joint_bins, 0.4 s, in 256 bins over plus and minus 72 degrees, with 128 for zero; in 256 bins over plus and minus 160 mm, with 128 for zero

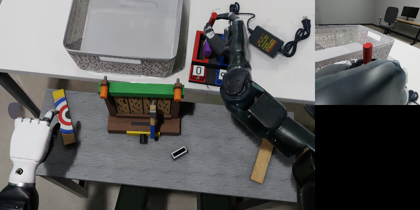R joints -63 -19 57 25 53 26 -53, 657 -40 154, 67 73 -10, 74 -66 14, 14, tips -29 90 166, -31 131 175, -32 98 117, -51 101 113, -69 103 108. L joints 5 40 -18 -22 52 22 14, 398 311 86, 75 -14 -65, 66 0 75, 26, tips -12 97 168, -14 143 178, 0 104 118, 20 108 119, 38 109 119. Camera 150 50 875, 36 3 -93, 8 -100 0

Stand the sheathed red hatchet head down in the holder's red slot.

114 132 146 143 162 128 118 0 128 128 128 128 128 128 128 128 128 128 128 128 128 128 128 131 122 138 128 133 121 122 86 128 128 128 128 128 128 128 128 128 128 128 128 128 128 128
